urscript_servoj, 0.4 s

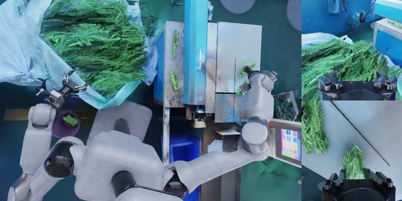R joints -133 -49 44 48 -32 26 -4, 692 -615 781, 50 -27 -82, 37 93 -8, 38. L joints 120 -70 -70 -136 -26 30 29, 297 329 768, 77 -20 -60, -27 -96 -3, 88. Camera 278 97 1717, 1 -18 -98, 33 -93 18
servoj([-2.3238, -0.8543, 0.7759, 0.8345, -0.5549, 0.4467, -0.0653]) # right
rq_move(144) # right
servoj([2.0936, -1.2179, -1.2148, -2.3808, -0.4482, 0.5227, 0.5132]) # left
rq_move(0) # left

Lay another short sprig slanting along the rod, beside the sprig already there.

servoj([-2.3574, -0.8558, 0.7853, 0.8341, -0.5438, 0.4115, -0.0727]) # right
rq_move(255) # right
